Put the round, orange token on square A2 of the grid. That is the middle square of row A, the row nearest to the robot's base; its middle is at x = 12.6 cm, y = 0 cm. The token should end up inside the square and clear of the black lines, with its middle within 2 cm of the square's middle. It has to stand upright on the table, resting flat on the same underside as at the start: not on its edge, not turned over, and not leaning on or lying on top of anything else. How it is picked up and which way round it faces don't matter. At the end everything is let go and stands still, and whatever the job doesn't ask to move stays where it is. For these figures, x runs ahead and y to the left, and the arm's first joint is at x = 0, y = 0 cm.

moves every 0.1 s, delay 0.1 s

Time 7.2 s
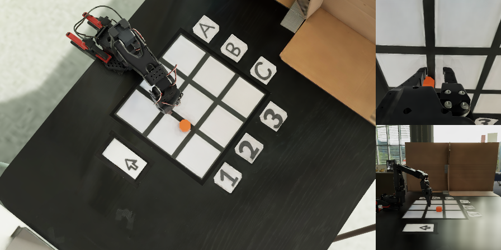C577 R491834340511599489442498419021

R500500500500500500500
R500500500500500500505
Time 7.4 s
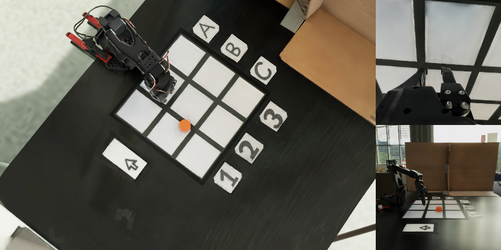C577 R489834346511599490446497416019

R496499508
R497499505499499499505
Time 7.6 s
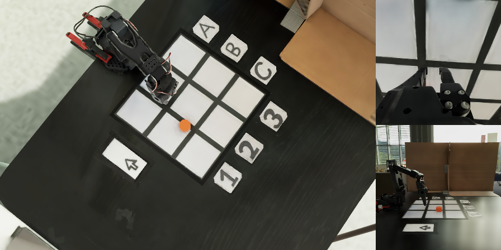C577 R489834346511599490445497416016

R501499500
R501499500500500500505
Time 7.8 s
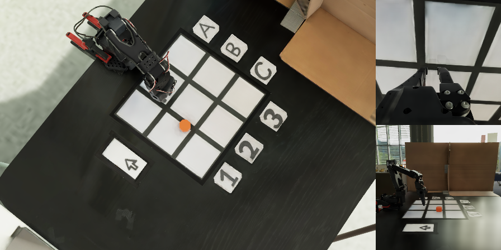C577 R488834346511599490445497416013

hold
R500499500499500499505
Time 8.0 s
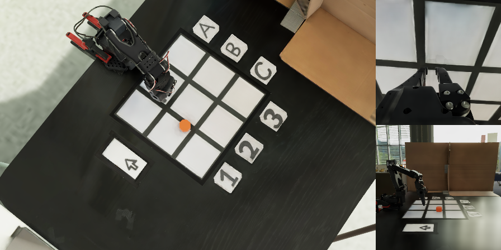C577 R488834346511599490445497416010

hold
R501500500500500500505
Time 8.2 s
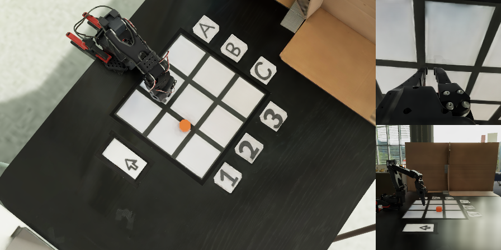C577 R488834346511599489445497416008

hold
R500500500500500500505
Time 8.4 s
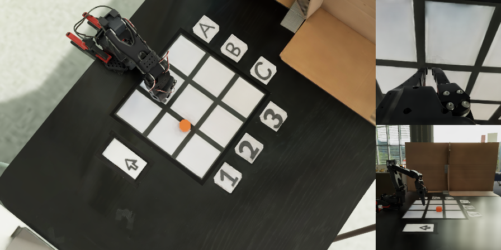C577 R488834346512599489445497416005

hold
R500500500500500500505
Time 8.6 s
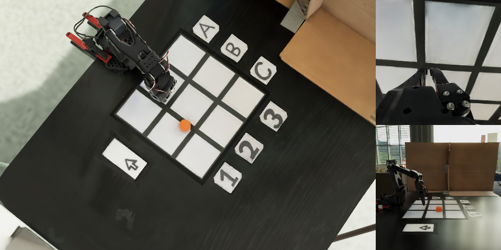C577 R488834346512599489445497416002

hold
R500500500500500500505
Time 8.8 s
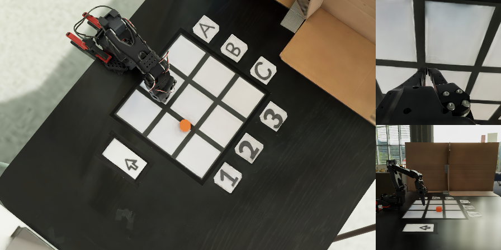C577 R488834346512599489445497416000

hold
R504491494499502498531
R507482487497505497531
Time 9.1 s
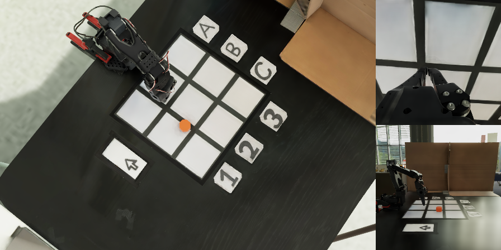C577 R489833346512599489445497416004

R514485467496510495540
R520494451496514495529
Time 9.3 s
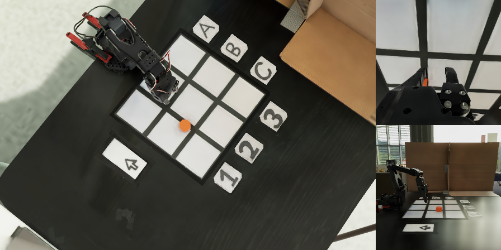C577 R492829342515598485442497418031

R515501458497512496520
R509503470497508497508
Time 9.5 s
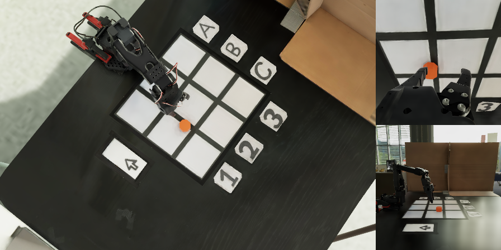C577 R496829333516597482435497424051

R503502483498505498500
R500501493
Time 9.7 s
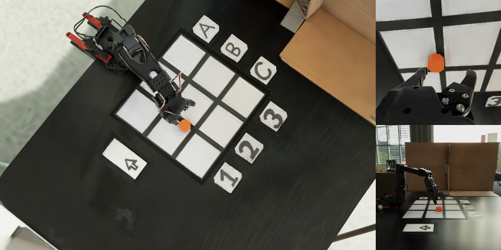C577 R497829329517597480432497427055

R499500497
R499501498
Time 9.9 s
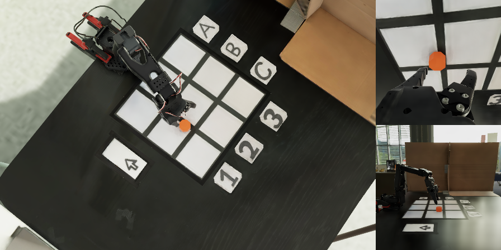C577 R498829328518596479432497427055

R499501498
R498501497
R498501498
